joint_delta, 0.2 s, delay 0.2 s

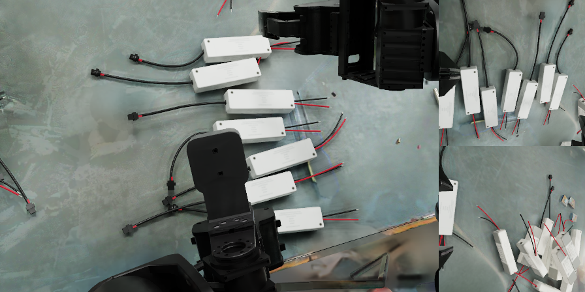R joints -8 -11 -3 -117 -69 89 -55, 471 -213 126, 58 3 -81, 3 -100 -1, 62. L joints 23 1 -31 -133 70 62 68, 240 -73 107, 41 -40 -82, -9 -91 40, 1. Camera 184 171 713, 21 -37 -91, -28 -91 31

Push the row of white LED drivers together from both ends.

R332506590798511455492498 L401495361682642336564499
